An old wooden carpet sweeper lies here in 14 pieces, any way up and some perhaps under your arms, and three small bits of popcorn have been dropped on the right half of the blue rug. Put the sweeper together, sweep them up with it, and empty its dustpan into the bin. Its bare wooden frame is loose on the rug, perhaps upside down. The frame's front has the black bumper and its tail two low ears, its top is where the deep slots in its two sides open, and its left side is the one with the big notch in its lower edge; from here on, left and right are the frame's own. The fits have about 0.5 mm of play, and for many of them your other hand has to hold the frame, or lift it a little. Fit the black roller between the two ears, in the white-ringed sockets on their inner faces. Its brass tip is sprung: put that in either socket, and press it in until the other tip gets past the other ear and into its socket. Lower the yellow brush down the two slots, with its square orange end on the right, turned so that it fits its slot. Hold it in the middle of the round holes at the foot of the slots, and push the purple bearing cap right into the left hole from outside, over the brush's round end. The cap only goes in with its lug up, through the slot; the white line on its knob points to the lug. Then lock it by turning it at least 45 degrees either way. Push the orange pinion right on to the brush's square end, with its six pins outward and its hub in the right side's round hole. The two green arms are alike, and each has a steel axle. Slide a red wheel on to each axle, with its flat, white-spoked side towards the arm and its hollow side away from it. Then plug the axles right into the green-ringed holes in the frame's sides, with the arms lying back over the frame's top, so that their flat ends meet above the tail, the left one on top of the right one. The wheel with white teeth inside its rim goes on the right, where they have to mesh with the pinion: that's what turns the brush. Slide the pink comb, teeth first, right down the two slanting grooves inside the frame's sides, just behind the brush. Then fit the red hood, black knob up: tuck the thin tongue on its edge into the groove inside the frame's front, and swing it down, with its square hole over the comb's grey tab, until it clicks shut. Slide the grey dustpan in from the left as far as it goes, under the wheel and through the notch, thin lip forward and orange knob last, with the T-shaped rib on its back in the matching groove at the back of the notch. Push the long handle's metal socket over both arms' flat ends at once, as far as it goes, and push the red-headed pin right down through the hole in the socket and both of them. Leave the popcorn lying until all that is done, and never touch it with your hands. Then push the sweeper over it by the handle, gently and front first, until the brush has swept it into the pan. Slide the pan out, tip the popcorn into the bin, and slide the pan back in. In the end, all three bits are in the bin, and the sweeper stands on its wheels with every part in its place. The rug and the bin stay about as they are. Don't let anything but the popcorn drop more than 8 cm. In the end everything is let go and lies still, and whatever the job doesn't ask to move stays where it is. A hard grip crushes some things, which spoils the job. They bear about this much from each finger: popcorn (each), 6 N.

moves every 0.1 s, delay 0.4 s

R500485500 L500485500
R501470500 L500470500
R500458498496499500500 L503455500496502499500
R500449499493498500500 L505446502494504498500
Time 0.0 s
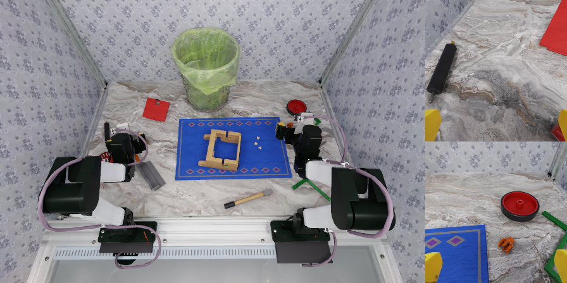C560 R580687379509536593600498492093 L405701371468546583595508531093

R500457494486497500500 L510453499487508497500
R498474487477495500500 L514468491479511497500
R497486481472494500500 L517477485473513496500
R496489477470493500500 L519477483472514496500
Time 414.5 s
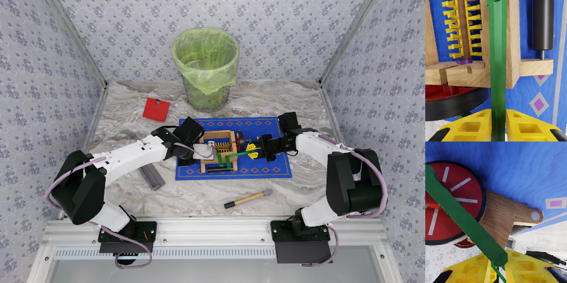C560 R532697351426566512518536409010 L480696347523593529502530405009

R498502499
R499502498
R499502498
R500502498
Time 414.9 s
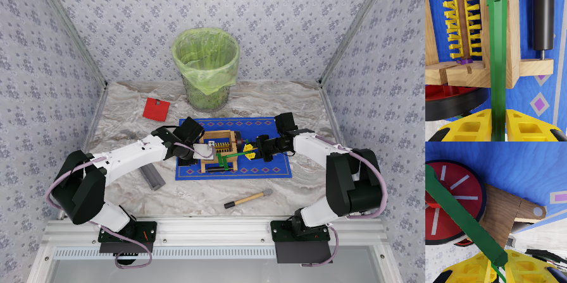C560 R529697350425566511518536408010 L480696347523593530502530405009

R500502498
R500502499
R500501499
hold
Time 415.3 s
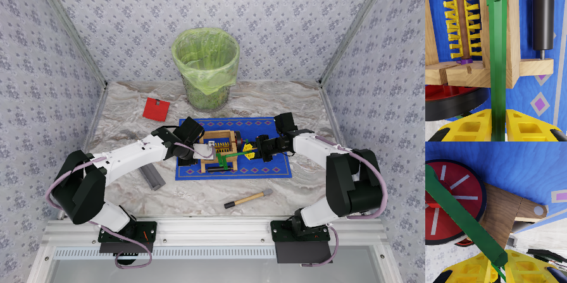C560 R529697350425566512517536408010 L480696347523593530502530405010

hold
hold
hold
R500501500
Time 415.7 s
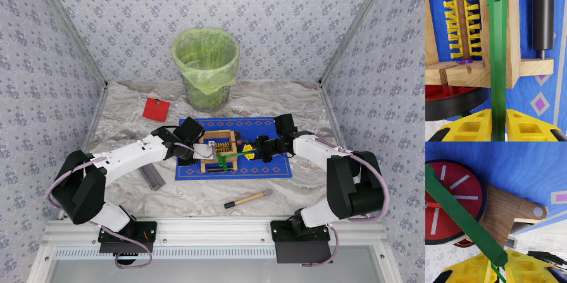C560 R529697350426566513517537409010 L480696347523593530502530405010

hold
R500502501
R500502501
R500502501
R500502501
R500503502
R500503502
R499502502
R498502501
R498502501
R497502501
R497502500
R497502500
R497502500
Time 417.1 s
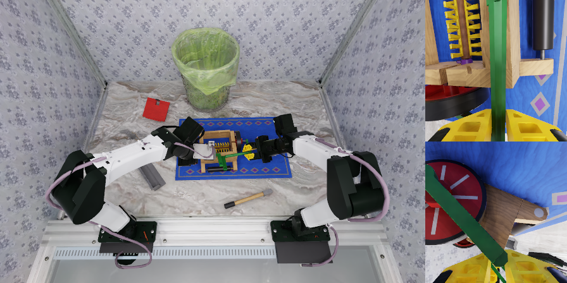C560 R529697350426566514517538409010 L480696347523593530502530405010

R497502499
R498502499
R498502499
R498502499
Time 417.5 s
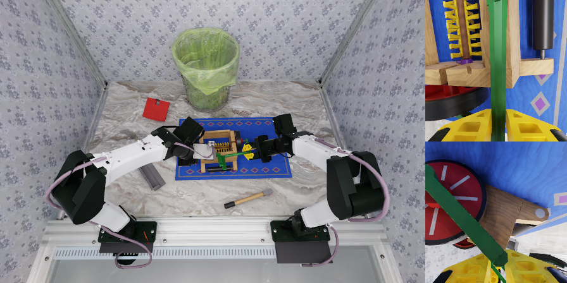C560 R528697350427567514516538409010 L480696347522593530502530405010

R498501498
R499501497
R499501497
R499501497
